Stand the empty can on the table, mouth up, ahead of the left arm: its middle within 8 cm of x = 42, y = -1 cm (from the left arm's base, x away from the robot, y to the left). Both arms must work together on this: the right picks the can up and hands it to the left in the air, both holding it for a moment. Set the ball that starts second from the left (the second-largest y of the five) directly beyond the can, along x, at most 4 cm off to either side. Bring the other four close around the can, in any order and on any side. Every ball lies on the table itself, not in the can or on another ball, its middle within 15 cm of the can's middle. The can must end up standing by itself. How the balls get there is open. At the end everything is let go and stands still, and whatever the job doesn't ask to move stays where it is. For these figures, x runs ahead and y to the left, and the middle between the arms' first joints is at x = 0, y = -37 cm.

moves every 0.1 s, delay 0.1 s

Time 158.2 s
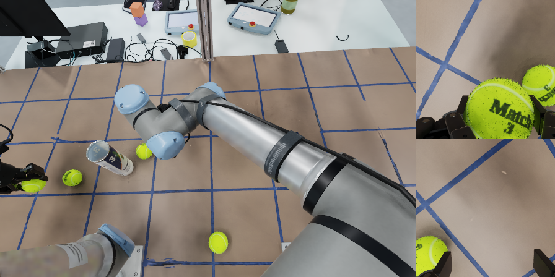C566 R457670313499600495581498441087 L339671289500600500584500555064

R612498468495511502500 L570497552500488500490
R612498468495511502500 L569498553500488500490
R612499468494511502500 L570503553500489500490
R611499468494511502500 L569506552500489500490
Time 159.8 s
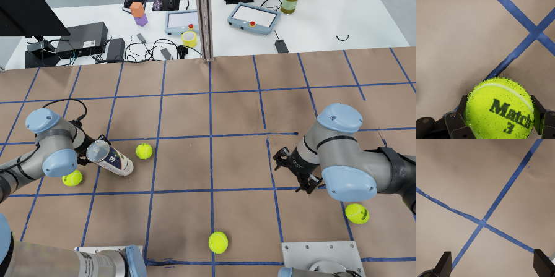C566 R565670283490597478555487418087 L378692318500600500571500570064

R611500467494512502500
R611500467494512502500
R610501466495511502500
R610502466495510501500
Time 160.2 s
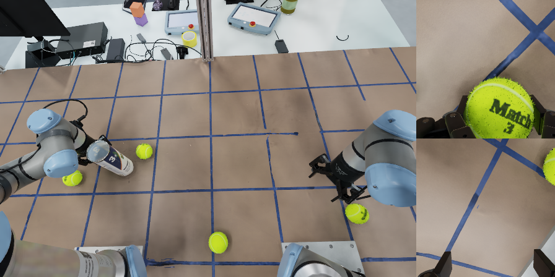C566 R591670275486596474547483413087 L378692318500600500571500570064

R600506467496508501500
R591510468497506501500
R569513474499504500500
R549516479
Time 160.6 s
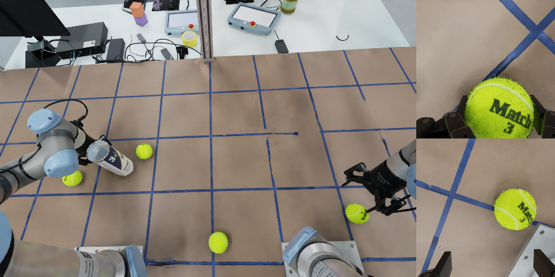C566 R615672268483595472542481411087 L378692318500600500571500570064

R530513486
R516510491
R508506495
R504503498
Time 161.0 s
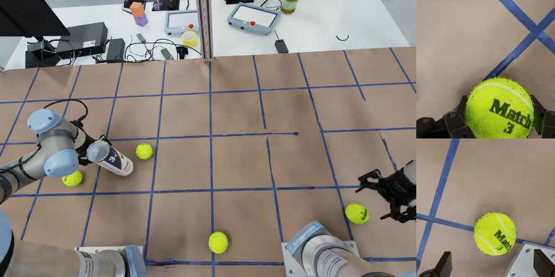C566 R622675264483595472541481411087 L378692318500600500571500570064

R502501499
hold
hold
hold
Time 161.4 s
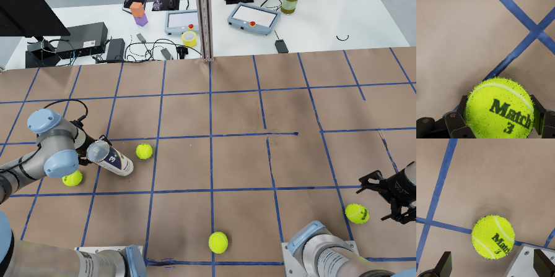C566 R622675264483595472541481411087 L378692318500600500571500570064

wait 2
R499503499 L500499500500500500524
R499506498 L500499500500500500524
R499513495 L500491500500500500524
R498520492 L499483501500500500524
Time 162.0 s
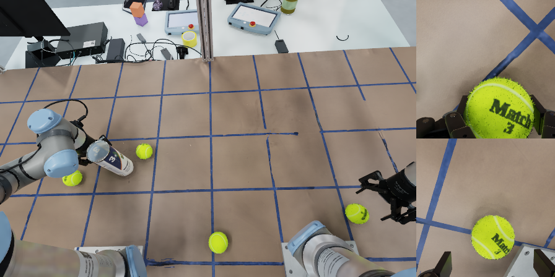C566 R622676264483595473541481411087 L378692318500600500571500570070

R498526490 L497460499500500500517
R497530489 L495440498
R496532489 L479435482500505500500
R495533489 L463435467500509500500
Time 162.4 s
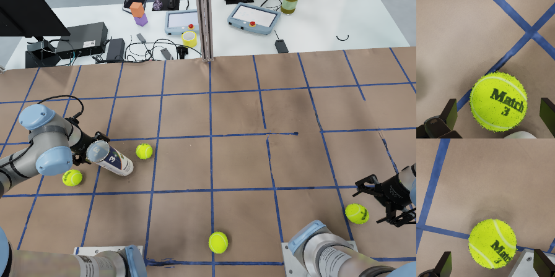C566 R621682261484595473541481411087 L377682317500600499572500570087

R495532489 L445454451500515500500
R495532490 L433471440500519500500
R495526491 L435495441500518500500
R496522493 L440513445500517500500
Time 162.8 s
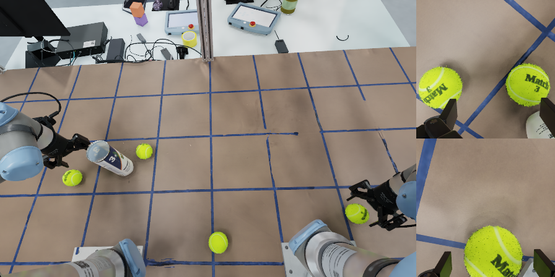C566 R620690259484595473541481411087 L364671306500600500580500560087

R497514495499499501460 L457522459500512500500
R499508497499499501460 L471526473500507500500
R500503499500500500460 L484520484500504500500
R500501500 L492515491
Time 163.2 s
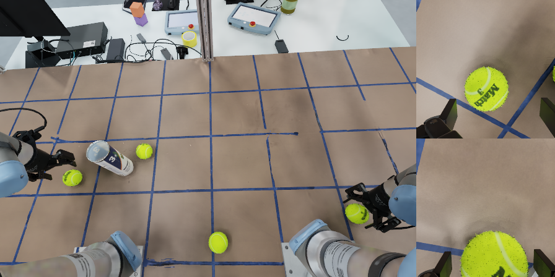C566 R620693258483595472541481411080 L353676297500600500585500553087

R500501500500500500460 L496509495
R500500500500500500460 L499505498
R500500500500500500460 L500503499
R500500500500500500460 L500502499
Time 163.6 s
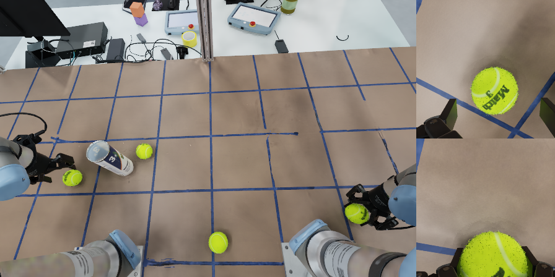C566 R620693258483595472541481411064 L352678296500600500585500552087

hold
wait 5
R500491500 L500502500
R500482500 L500505500
R492460505 L500511500
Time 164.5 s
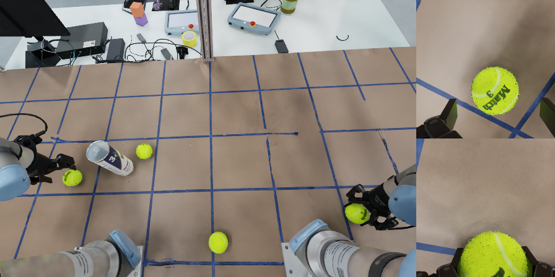C566 R619692258483594472541481411064 L352679296500600500586500552087

R485440511 L500517499
R460436520501501499490 L500521499
R437438527501503499490 L500524499
R416453531502506498490 L500526500
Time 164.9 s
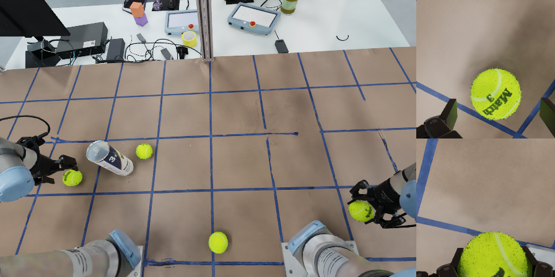C566 R614679261483595472541481411064 L352683296500600500585500552087

R401467532503509497490 L500527500
R392480532504511496490 L500527500
R387488531504512495490 L500526500
R384493529504513495490 L500522500
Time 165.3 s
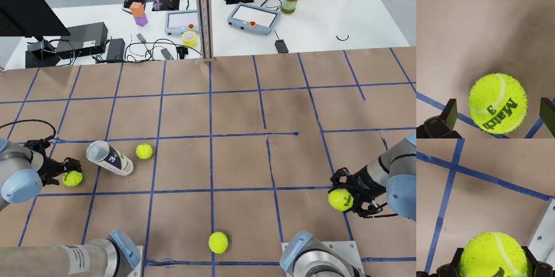C566 R591672269484596476533482407064 L352689295500600500585500552087

R383496528504513495490 L500518500
R382497527504513495490 L500511500500500500460
R381498526504513496490 L500506500500500500460
R381498526505513496490 L500502500500500500460
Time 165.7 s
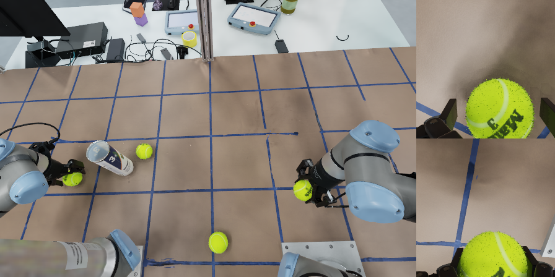C566 R563671277486597480522484404064 L352693295500600500585500552087

R380499525505513496490
R380499524505514495490 L500500500500500500460
R380499524505514495490 L500500500500500500460
R379499523504514495490 L500500500500500500460
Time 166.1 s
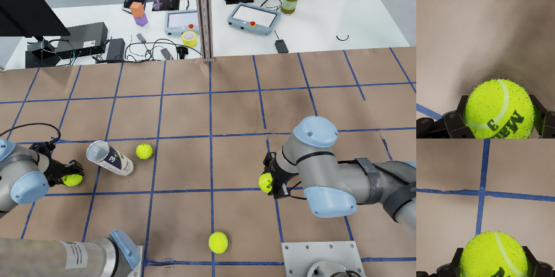C566 R535670283489598486510487401064 L352693295500600500585500552064

R379499522504514495490 L500500500500500500460
R379499522504513495490
R379500521505513495490
R379500521505513495490
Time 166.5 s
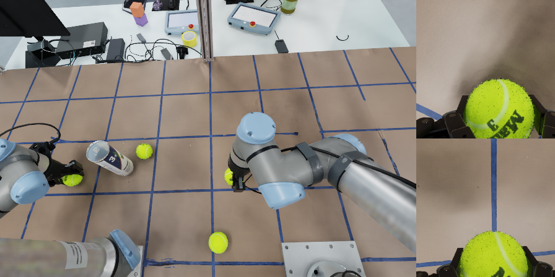C566 R507670289492599490498490401064 L352693295500600500585500552064

R379500520505513495490
R379500519505514495490
R379500518504514495490
R379501516504514495490
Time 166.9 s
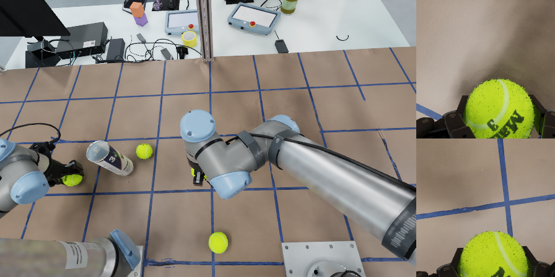C566 R478670295495600495486494401064 L352693295500600500585500552064

R379502515504513495490
R380510512504512496490
R382517510504510496490
R397534505503507498490
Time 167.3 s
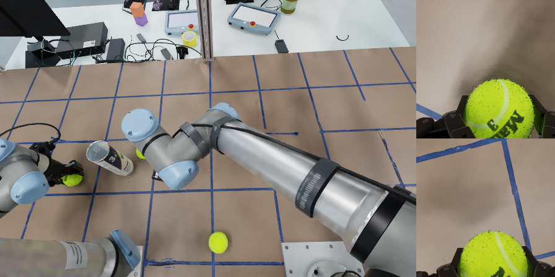C566 R449671299499600498475498403064 L352693295500600500585500552064

R413548500502505498490
R440556497501503499490
R462559496
R479550497
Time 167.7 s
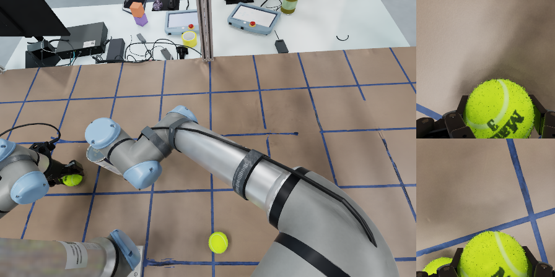C566 R430682300500600500471500404064 L352693295500600500585500552064

R489540498
R494526499
R497516499
R499510499
